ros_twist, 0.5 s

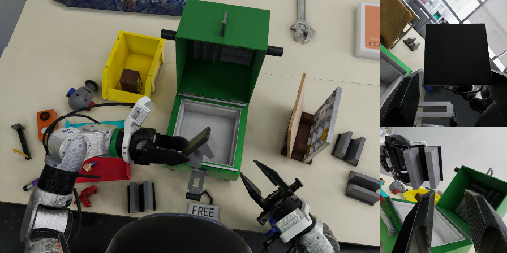R 226 -97 174, 56 75 35, 59 -66 47, 26. L 253 23 179, -4 -100 7, -65 8 76, 61. Camera 81 -3 683, 40 4 -92, 11 -99 0

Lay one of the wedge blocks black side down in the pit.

right_twist: {linear: {x: 0.001, y: 0.001, z: 0.001}, angular: {x: 0.00, y: 0.00, z: 0.00}}
right_gripper: {position: 0.026}
left_twist: {linear: {x: 0.017, y: -0.091, z: 0.023}, angular: {x: -0.26, y: 0.36, z: -0.11}}
left_gripper: {position: 0.051}
